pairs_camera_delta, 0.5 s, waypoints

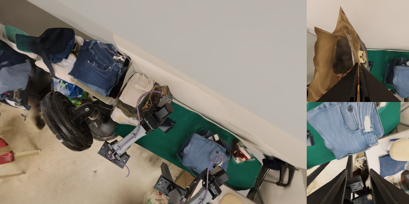R 336 457 1278, 16 12 98, 69 70 -20, 44. L 54 14 1200, 23 -41 88, 89 46 -1, 2. Camera 1698, 0 -12 -99

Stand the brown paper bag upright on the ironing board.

R: position x=+0 y=+0 z=+0 rotation rx=+0.1 ry=+0.1 rz=-0.1 grip=+1 | L: position x=+102 y=+90 z=+52 rotation rx=-0.1 ry=-3.0 rz=-2.4 grip=-2
